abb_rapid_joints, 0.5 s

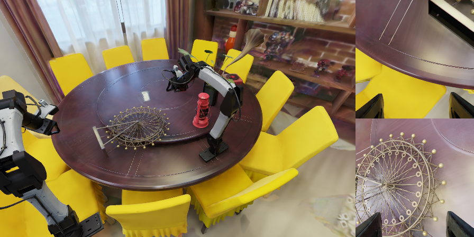R joints 7 78 90 -61 -18 20, 336 -305 325, 58 38 -72, 4 -89 -44, 59. L joints -3 99 115 -80 15 44, 379 340 306, 41 -28 -87, -73 -66 -14, 60. Camera -424 159 861, 63 -42 -65, -56 -83 0
T_ROB_R: MoveAbsJ [7.3,77.9,90.4,-61.4,-17.5,20.4], vmax, fine, tool0;
T_ROB_R: g_MoveTo 59.2;
T_ROB_L: MoveAbsJ [-2.5,98.8,115.1,-80.4,15.1,44.1], vmax, fine, tool0;
T_ROB_L: g_MoveTo 60.1;

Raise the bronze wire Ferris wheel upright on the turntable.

T_ROB_R: MoveAbsJ [19.3,82.7,89.1,-53.7,-7.2,44.0], vmax, fine, tool0;
T_ROB_R: g_MoveTo 43.6;
T_ROB_L: MoveAbsJ [-6.1,105.2,120.4,-79.5,18.6,53.6], vmax, fine, tool0;
T_ROB_L: g_MoveTo 46.5;
